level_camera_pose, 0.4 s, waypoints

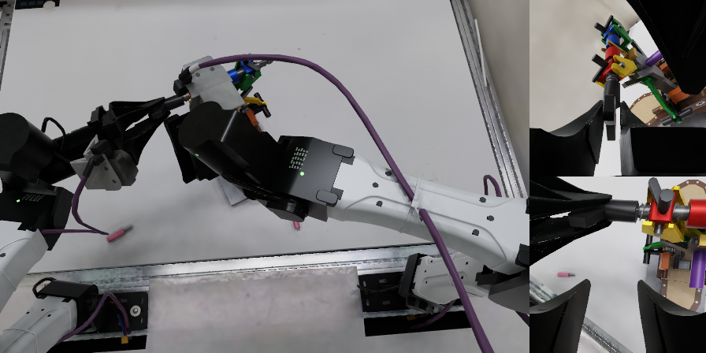R -117 558 253, -59 50 63, 79 23 56, 50. L -167 539 301, 91 -1 42, 28 77 -58, 18. Camera 804, -1 94 33, 100 1 0
R471639313441550563579523556050 L458635325591499542528577442018

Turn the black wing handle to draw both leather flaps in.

R471639313441550563580523556051 L459634325590499543502600497000
